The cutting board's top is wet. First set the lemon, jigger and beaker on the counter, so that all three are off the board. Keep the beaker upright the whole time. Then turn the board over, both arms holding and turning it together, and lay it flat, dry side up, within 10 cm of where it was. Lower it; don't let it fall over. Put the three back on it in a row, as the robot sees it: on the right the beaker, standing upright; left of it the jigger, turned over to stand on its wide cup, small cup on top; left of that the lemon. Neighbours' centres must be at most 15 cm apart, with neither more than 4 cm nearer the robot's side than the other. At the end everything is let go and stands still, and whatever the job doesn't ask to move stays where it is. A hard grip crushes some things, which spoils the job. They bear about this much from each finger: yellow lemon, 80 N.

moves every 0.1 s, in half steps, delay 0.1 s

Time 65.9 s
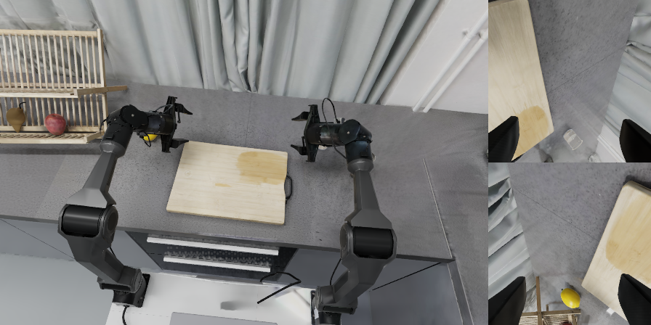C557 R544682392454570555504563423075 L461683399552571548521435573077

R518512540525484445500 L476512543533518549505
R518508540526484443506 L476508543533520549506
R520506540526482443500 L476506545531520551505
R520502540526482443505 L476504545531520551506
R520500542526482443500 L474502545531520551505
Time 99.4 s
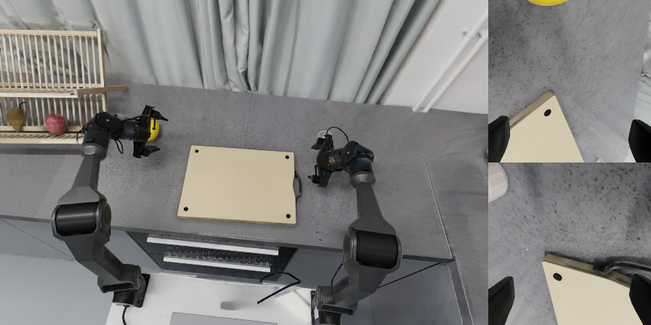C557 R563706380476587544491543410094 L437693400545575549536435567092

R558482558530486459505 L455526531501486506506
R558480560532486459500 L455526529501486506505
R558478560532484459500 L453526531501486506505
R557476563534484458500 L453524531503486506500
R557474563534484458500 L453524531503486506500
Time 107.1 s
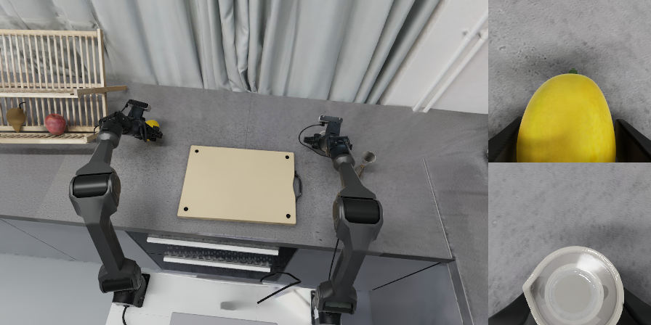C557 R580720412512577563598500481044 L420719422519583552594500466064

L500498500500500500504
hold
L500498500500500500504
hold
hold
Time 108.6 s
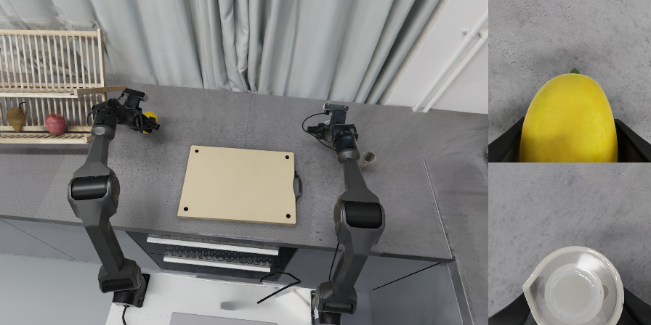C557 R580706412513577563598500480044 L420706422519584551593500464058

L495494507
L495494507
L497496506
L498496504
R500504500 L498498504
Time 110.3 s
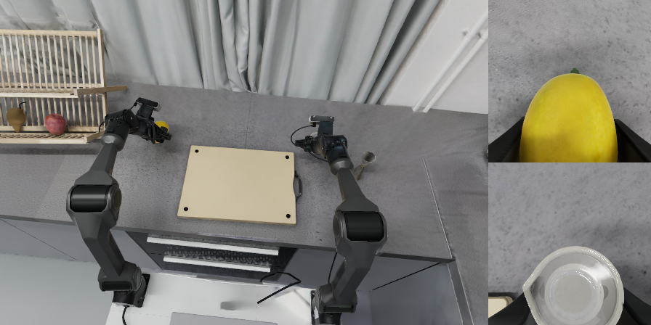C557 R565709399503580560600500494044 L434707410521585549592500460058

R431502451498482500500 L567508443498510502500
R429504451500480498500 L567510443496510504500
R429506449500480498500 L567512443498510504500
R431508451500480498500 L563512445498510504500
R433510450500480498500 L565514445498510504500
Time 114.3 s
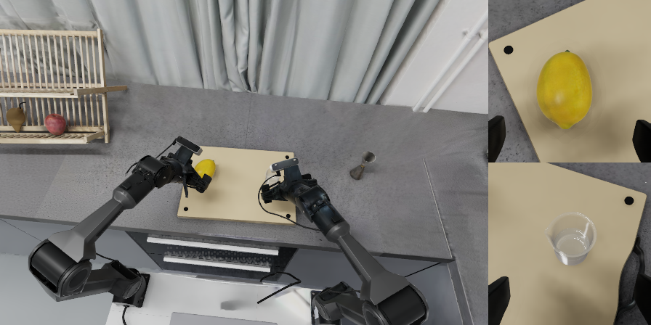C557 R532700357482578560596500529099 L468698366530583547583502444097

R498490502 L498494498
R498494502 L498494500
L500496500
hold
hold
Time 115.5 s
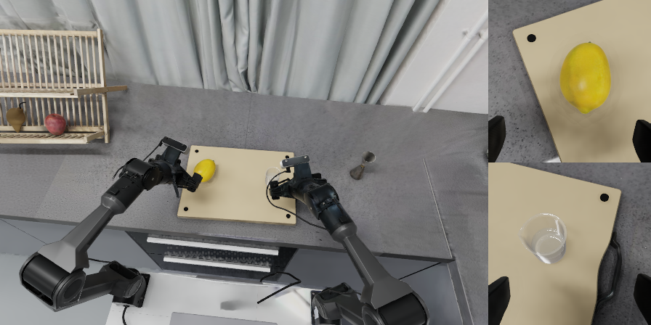C557 R542697358487578561598502518099 L458696364527582551589498454097

R583476510500524500500 L419498478507478489500
R583476510502524500500 L426492483512482495500
R586476512502524500500 L431486489514486501500
R584476512502522500500 L431484493517488504500
R584478512502522500500 L456492498511494505500
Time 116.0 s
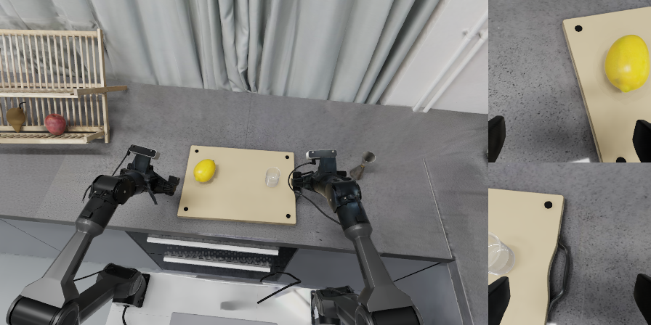C557 R560691360498577564600501501099 L441691360523576562595498468097

R584478512502522500500 L480504502504498504500
R586480512502524500500 L498512504
R557490508500516500500 L501516506
R557496510498516500500 L501514506
R568498513498518500500 L501514508
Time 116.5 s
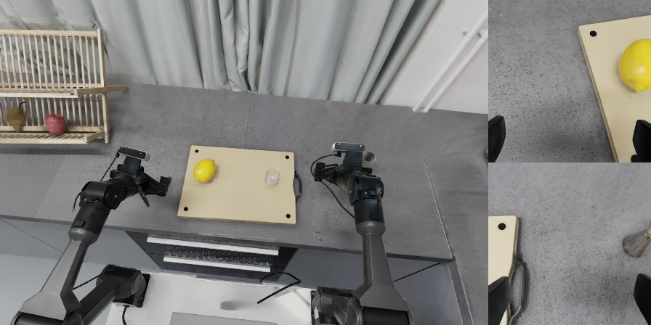C557 R575686362508576565599500487099 L438690359521574564595500469097

R576496515498520500500 L503510508
R580498516500522500500 L503508508
R576502516498520502500 L503508506
R570504517498518502500 L502506504
R552504515498514502500
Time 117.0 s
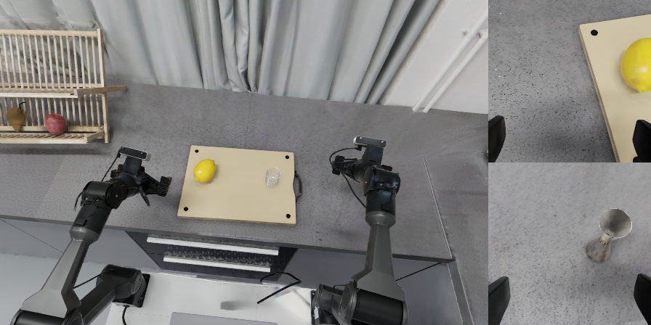C557 R590685365518576563596499473099 L438691360521574564595500469097

R539508512498512502500
R533510513498510502500
R533512511498510502500
R531510509500508502500
R527508509500508502500
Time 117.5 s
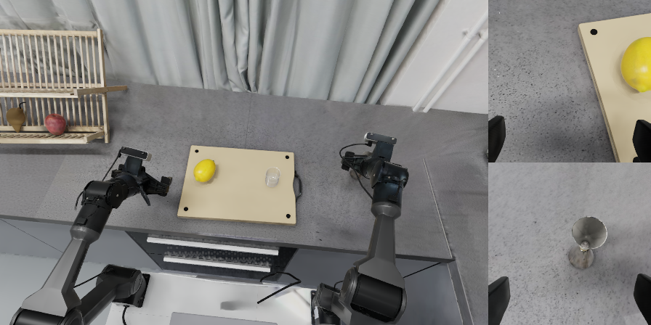C557 R597686366521577560595499468099 L439692360521575563595500469097

R523504510502508502500
R523502510502506502500
R523502510502508502500
R521502510502506502500
R515502509502506502500
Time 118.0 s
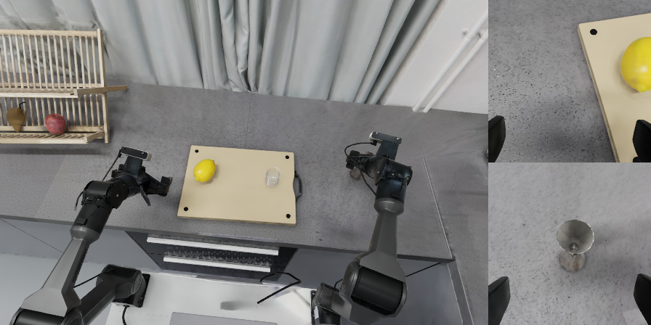C557 R600687367522578559594499465099 L439692360521575563595500469097

R511500505
R506498503
R506498503
R506498503
R506498503
R504498504
R502498504
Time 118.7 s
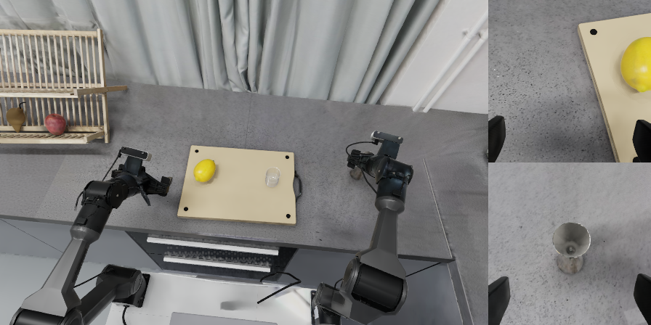C557 R601688368523578559593500464099 L439692360521575563595500469097

R502498502
hold
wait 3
R511512527508498497500
R521522552514500495500
R521524552514500495500
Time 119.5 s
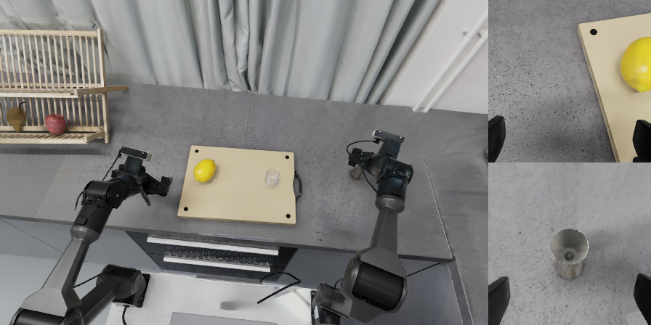C557 R604688372525575562593500463099 L439692360521575563595500469097

R516546543504500498495
R512562537496498500495
R505552528494498503490
R500548520494498503490
R498544516494498503490
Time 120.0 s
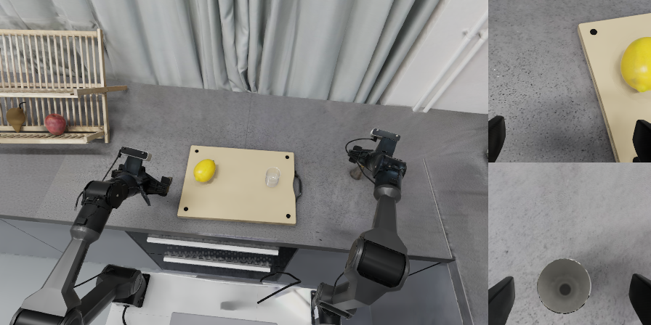C557 R608699380525575561592500462087 L439692360521575563595500469097

R495534513496496500490
R493526507496496500490
R490512501498496500490
R490504499498496500490
R490500497500496500490
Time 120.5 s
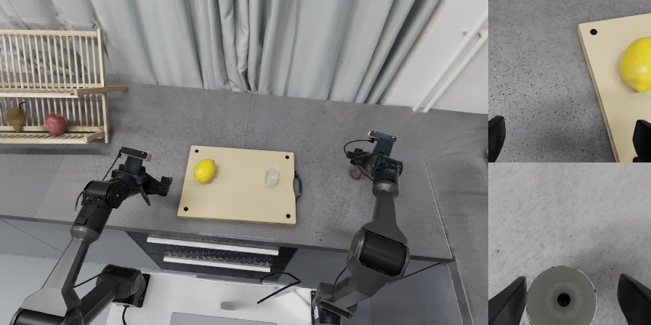C557 R608704381524577559593500462068 L439692360521575563595500469097

R490498497500498500490
R490498497500498500490
R490498497500498500490
R490498497500498500490
R494496497500498500490
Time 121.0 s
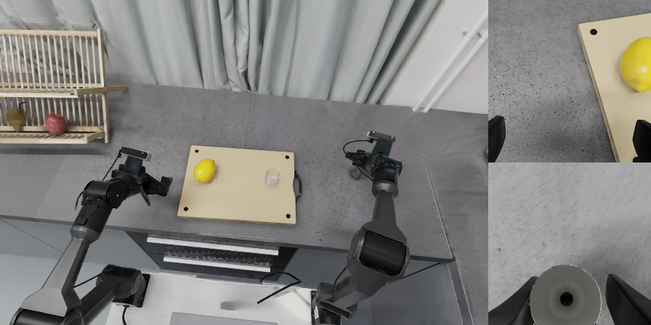C557 R608704381523577559593500463050 L439692360521575563595500469097

R496494498500500500490
R498494498500500498490
R498498498500500500490
R500498498500500500490
R502500498500500500495
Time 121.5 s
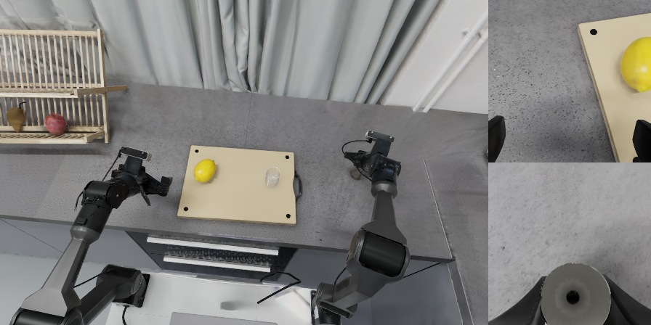C557 R607704381523577559593500463038 L439692360521575563595500469097

R502500498500500500495
R502480496498500500495
R499462494496500500505
R502428498
R504400504504500498500
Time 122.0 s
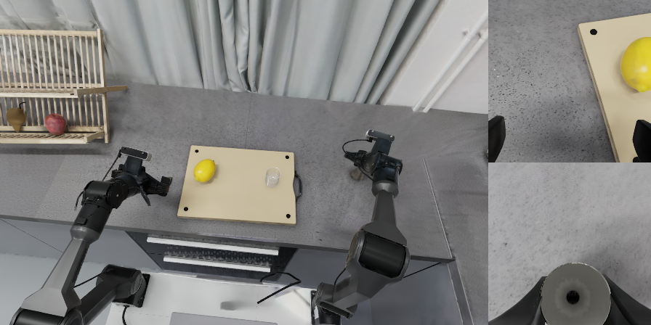C557 R606700381522579557593500464038 L439692360521575563595500469097

R506422503506502497500
R506458499
R508486497
R508494499
R508494501
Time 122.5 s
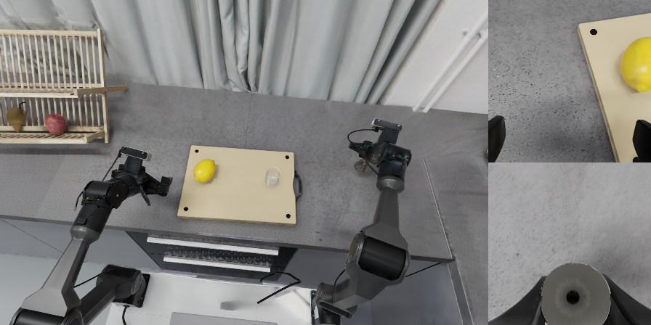C557 R606691381522578559593501464038 L439692360521575563595500469097

R508494501
R506494501
R504496502
R502496502
hold
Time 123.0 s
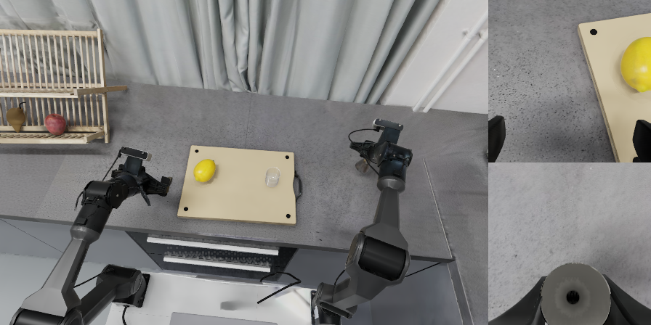C557 R607690381523577559593500463038 L439692360521575563595500469097

hold
hold
R474488497496494500500
R447474493492486503500
R441472492490486503500
R425470493494482501500
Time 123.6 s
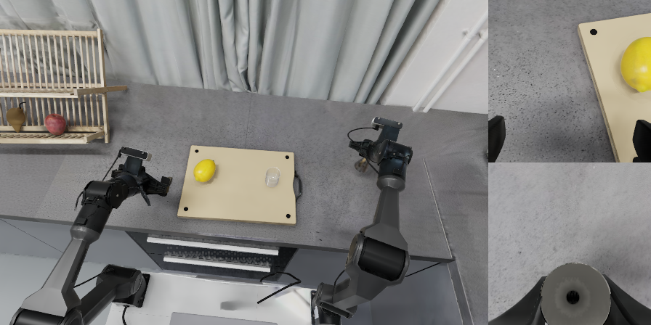C557 R602687381520579558594500467038 L439692360521575563595500469097

R417474494498480500500
R411474495500478500500
R407478495500478500500
R407482493500478498500
R407484493500478498500
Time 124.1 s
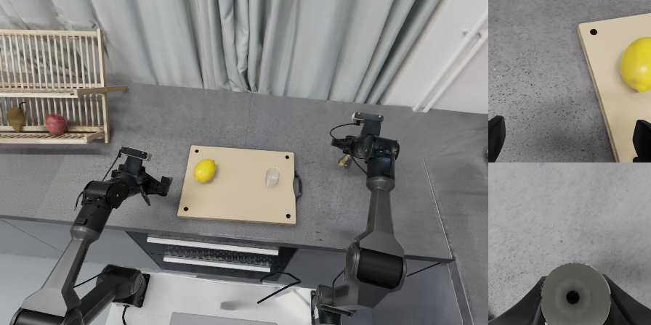C557 R585681380512579561598499481038 L439692360521575563595500469097

R435492494498484498500
R435496494498484500500
R427496495498482500500
R413490495500478498500
R433494495500484498500
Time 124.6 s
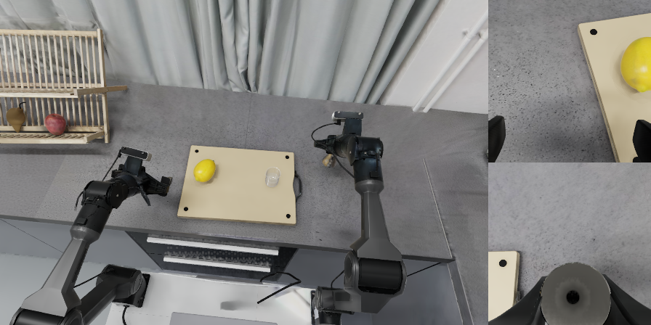C557 R570678379505578562600499493038 L439692360521575563595500469097

R433494495500484498500
R427494493500482500500
R415494492500480500500
R435496494500484500500
R435496494500484498500
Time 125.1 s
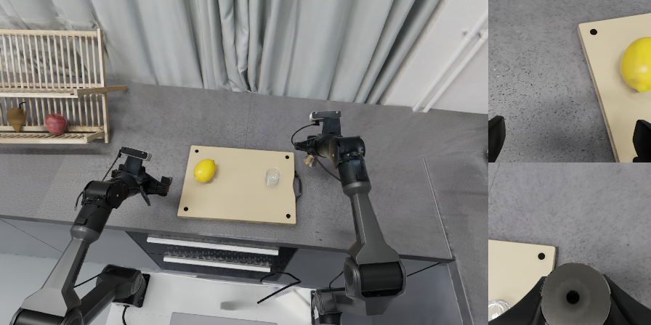C557 R555676378497577563600499506038 L439692360521575563595500469097

R427496493500482498500
R415496492500480498500
R433500495500484498500
R433504497500484498500
R427508497498482498500
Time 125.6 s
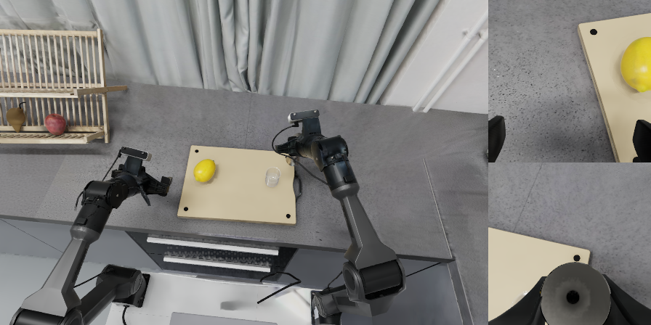C557 R542674377490576564599499517038 L439692360521575563595500469097

R413508499500480500500
R434510499498484500500
R432510499500484498500
R424508500502482498500
R411508499502480500500
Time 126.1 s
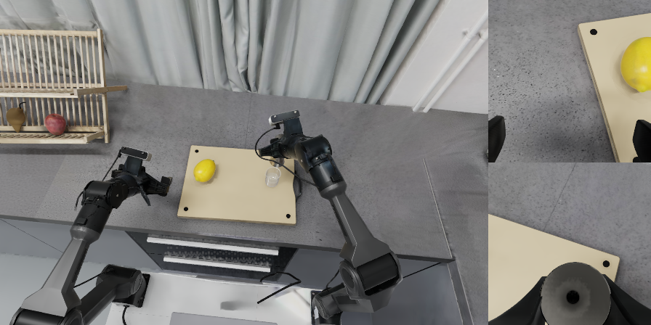C557 R527674376482576563596499528038 L439692360521575563595500469097

R432508501502484500500
R432516503504484500500
R426522505504482502500
R412528507506480501500
R430524505504484500500
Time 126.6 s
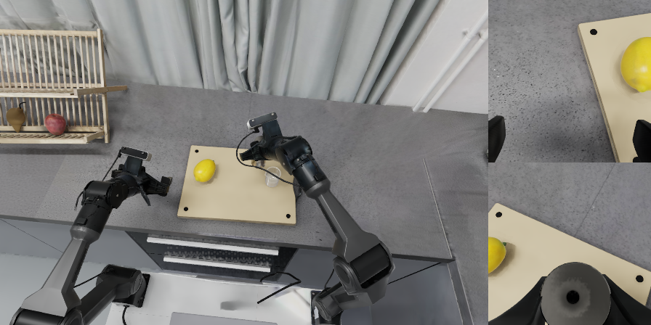C557 R512676375474574561592500540038 L439692360521575563595500469097

R440542502502486500500
R446558501502486498500
R444570502502486498500
R461580496498490496500
R481584492496494496500
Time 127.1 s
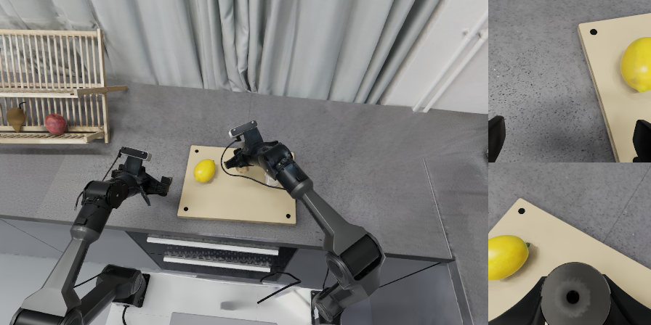C557 R502687375469575559588500547038 L439692360521575563595500469097

R493568491
R497552494500498496500
R498534496500498498500
R496526496500498498500
R496518496
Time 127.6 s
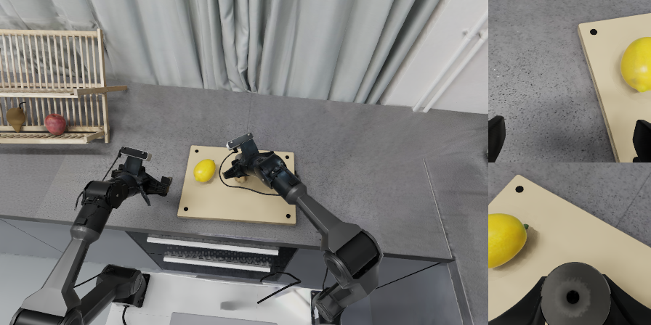C557 R502697374470576557588500547038 L439692360521575563595500469097

R496514496
R496510496500498498535
R496510496500498498535
R496510496500498498522
R496510496
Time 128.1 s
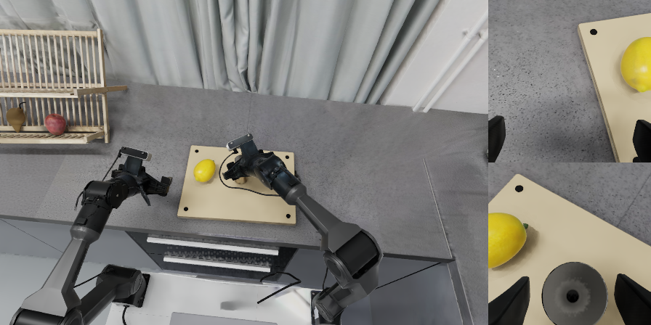C557 R502697374469576557588500547071 L439692360521575563595500469097

R498510496
R500508498
R500504498
R509500485494500497500
R517496470489502493500
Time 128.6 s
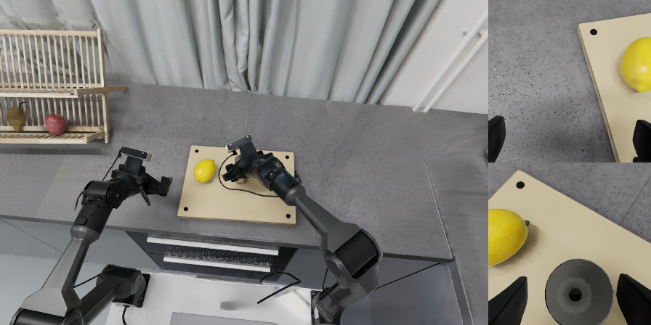C557 R501698374470577557588499548071 L439692360521575563595500469097

R524468455491502495515
R527436449498500500515
R529412445502500504521
R528402443505500506514
R518432460502500504507
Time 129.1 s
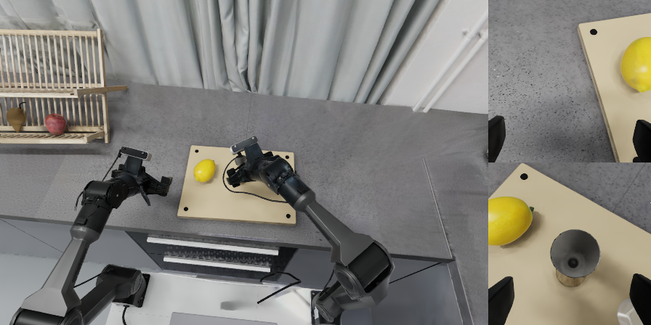C557 R506688364471578556588499548098 L439692360521575563595500469097

R510464477
R503490490
R502498496
R500498496
R500498496
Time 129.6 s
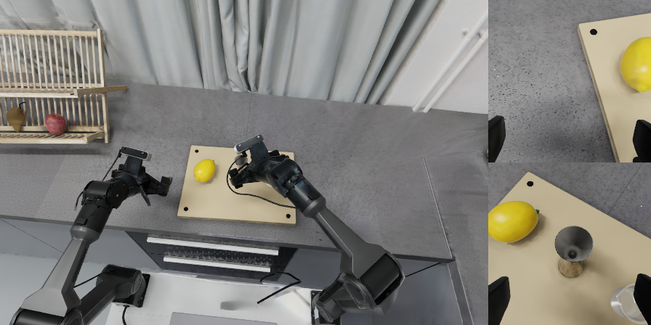C557 R508683362470577556588499548099 L439692360521575563595500469097

R500498498
R498496498
hold
hold
hold
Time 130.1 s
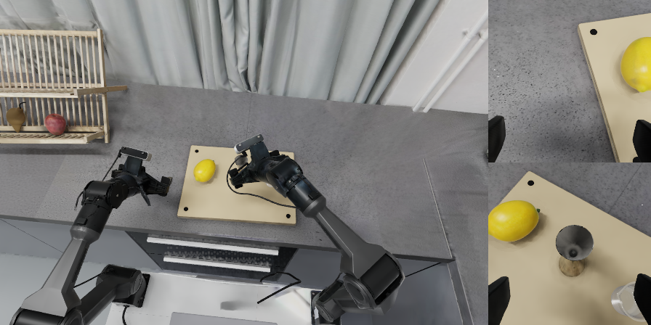C557 R508683362470577556588500547099 L439692360521575563595500469097

hold
hold
hold
hold
hold
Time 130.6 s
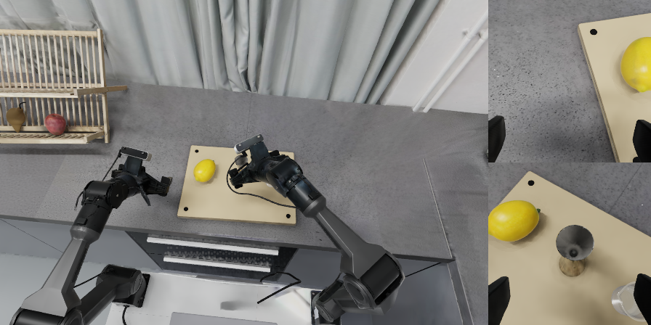C557 R508683362470577556588500547099 L439692360521575563595500469097

hold
hold
hold
hold
hold
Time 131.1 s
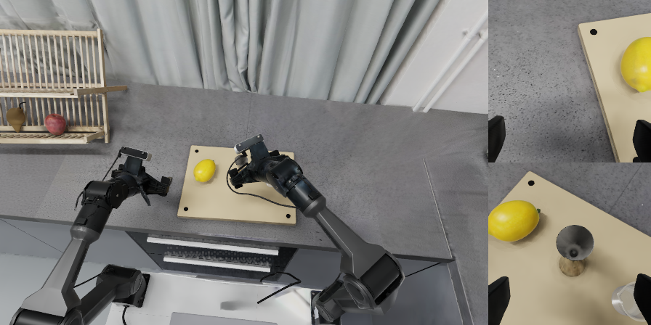C557 R507683362470577556588500548099 L439692360521575563595500469097

hold
hold
hold
hold
hold
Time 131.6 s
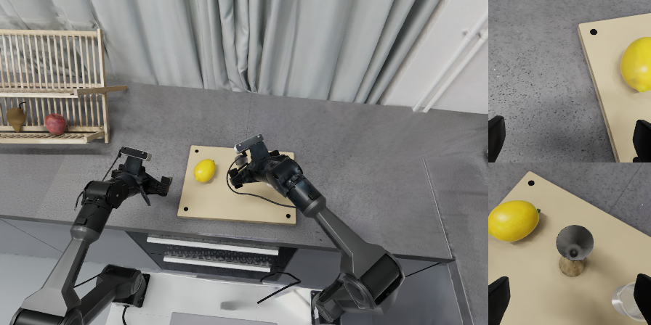C557 R507683362470577556588500548099 L439692360521575563595500469097

done
